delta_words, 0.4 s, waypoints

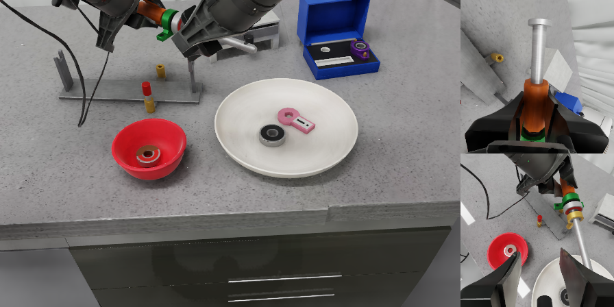R -44 280 474, -53 72 44, 62 -2 78, 47. L -130 332 628, 41 70 58, 41 -71 58, 24. Camera 480, -2 72 69, 100 2 0

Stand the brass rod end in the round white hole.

R right 25 up 24 away 44 tipaway 3 cw 1 tipleft 3 open 1 L left 1 down 3 tipaway 0 close 24
